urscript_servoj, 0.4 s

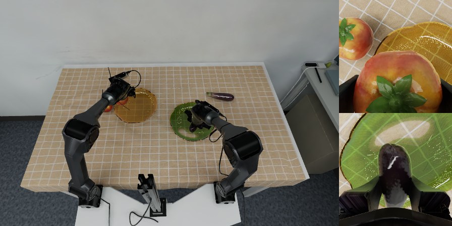R joints 24 95 -58 -15 45 72, 323 -199 80, 27 -8 -96, 61 78 11, 36. L joints -21 113 -93 22 58 -61, 453 192 133, 38 20 -90, 50 -87 2, 76. Camera -157 -43 954, 53 -2 -85, -3 -100 0
servoj([0.4150, 1.6662, -1.0036, -0.2646, 0.7860, 1.2636]) # right
rq_move(164) # right
servoj([-0.3608, 1.9698, -1.6253, 0.3777, 1.0147, -1.0583]) # left
rq_move(63) # left

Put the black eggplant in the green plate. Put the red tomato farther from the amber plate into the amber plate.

servoj([0.4347, 1.7872, -0.9693, -0.3356, 0.6681, 1.3454]) # right
rq_move(255) # right
servoj([-0.4794, 2.3768, -2.1616, 0.3965, 1.1603, -1.1403]) # left
rq_move(167) # left
